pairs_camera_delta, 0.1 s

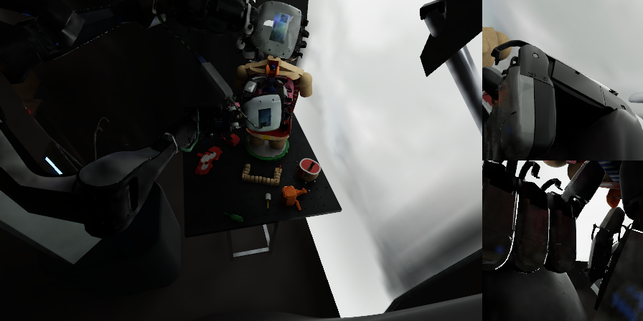R 78 -207 647, 25 -97 0, -95 -25 18, 16, tips 52 100 72, 53 59 77, 28 80 14, 41 79 -2, 54 79 -14. L 75 -249 587, 9 44 89, 98 11 -15, 40, tips 38 -108 75, 38 -41 77, 23 -73 15, 37 -72 0, 52 -72 -12. Camera 630, -2 -65 -76

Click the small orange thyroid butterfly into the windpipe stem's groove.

R: position x=-4 y=+12 z=-2 rotation rx=-0.6 ry=-0.4 rz=+0.5 grip=+7 thumb thumb_x=+0 thumb_y=-1 thumb_z=+0 index index_x=+0 index_y=+0 index_z=+0 | L: position x=+0 y=+0 z=+0 grip=+6 thumb thumb_x=+0 thumb_y=+0 thumb_z=+0 index index_x=+0 index_y=+0 index_z=+0 little little_x=+0 little_y=+0 little_z=+0
